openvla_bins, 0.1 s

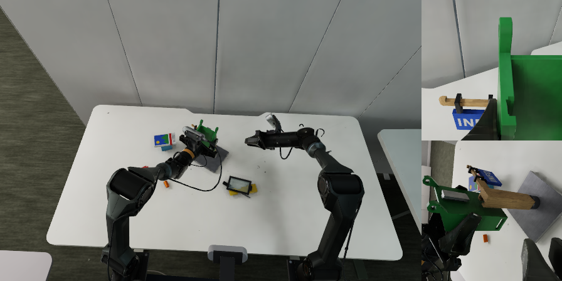R 157 5 1008, -83 6 56, 54 36 76, 16. L -16 -14 1022, 50 -51 70, 85 43 -29, 78. Camera 1042, 3 -53 -85

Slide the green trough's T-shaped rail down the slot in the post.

128 128 128 128 128 128 39 128 129 129 129 129 128 94
